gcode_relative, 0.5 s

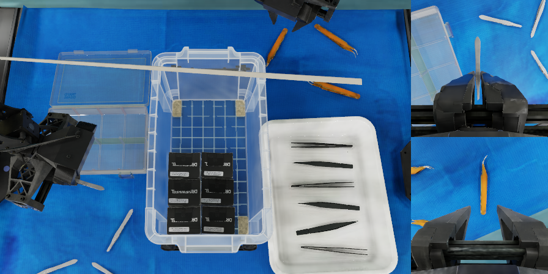R 290 -144 83, -17 8 -98, 46 89 0, 36. L -33 231 96, -22 -31 -92, -96 25 15, 6. Camera -163 -2 766, 30 2 -95, 2 -100 -1

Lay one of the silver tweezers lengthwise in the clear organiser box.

T1 G91 G1 X0.2 Y-0.2 Z0.4 A0.0 B0.0 C0.0 S34.8
T2 G91 G1 X29.5 Y-15.2 Z17.7 A1.3 B3.5 C10.5 S0.0
